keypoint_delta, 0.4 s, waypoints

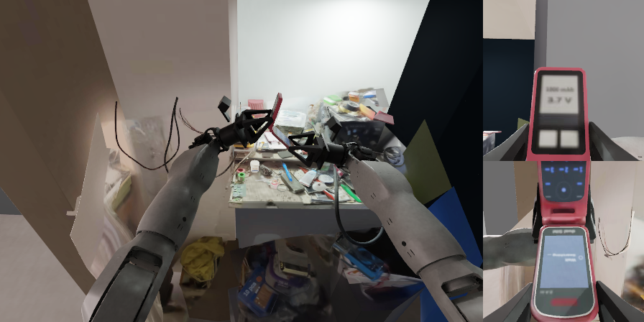R 146 365 594, -97 -22 8, 8 0 100, 52. L 73 281 599, 87 -50 -7, -7 0 -100, 51. Base. Camera 574, 0 58 81, 100 0 0

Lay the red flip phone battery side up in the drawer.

R506490500496568510494569489 L486510501527566508526566488 B500500500
